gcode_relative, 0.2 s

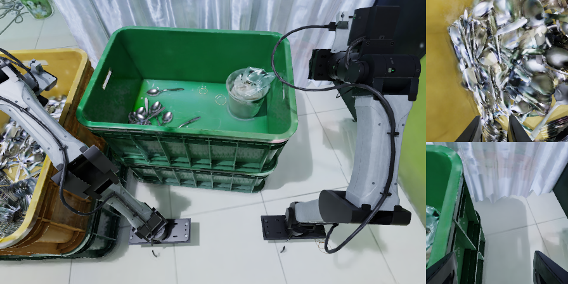R 330 -253 522, 78 -6 -62, -8 -100 0, 59. L 288 546 437, 33 46 -82, -29 -78 -56, 21. Camera -120 33 941, 48 0 -87, -3 -100 -2

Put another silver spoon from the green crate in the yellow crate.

T1 G91 G1 X0.0 Y0.0 Z0.0 A0.0 B0.0 C0.0 S59.9
T2 G91 G1 X1.0 Y-43.3 Z27.1 A0.9 B-3.6 C-3.2 S22.4
